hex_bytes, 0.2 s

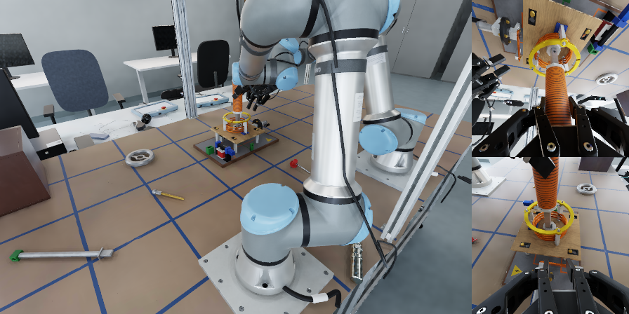R 76 428 1136, -43 76 -48, -76 -2 65, 34. L 5 324 1020, -58 71 40, -57 0 -82, 45. Camera 579, -1 54 84, 100 1 0

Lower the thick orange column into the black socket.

8008008008008008009D58387FA837800800800F16
